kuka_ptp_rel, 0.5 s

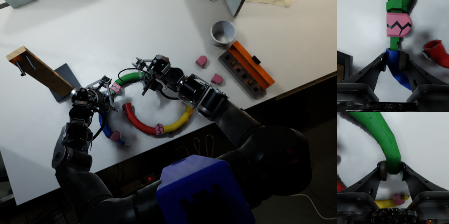R joints 39 1 -36 38 19 9 -58, 366 -48 22, 15 9 -98, 54 -84 0, 30. L joints -43 -19 61 40 -33 -32 42, 369 156 20, 14 -18 -97, -82 -58 -1, 30. Camera 93 12 919, 14 -6 -99, -41 -91 0

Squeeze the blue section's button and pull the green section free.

R: PTP_REL {A1 -0.01, A2 -0.03, A3 0.09, A4 0.00, A5 -0.12, A6 0.08, A7 -0.05}
R: GRIP(0.0)
L: PTP_REL {A1 -0.09, A2 0.04, A3 0.08, A4 -0.18, A5 -0.14, A6 -0.13, A7 -0.06}
L: GRIP(0.0)
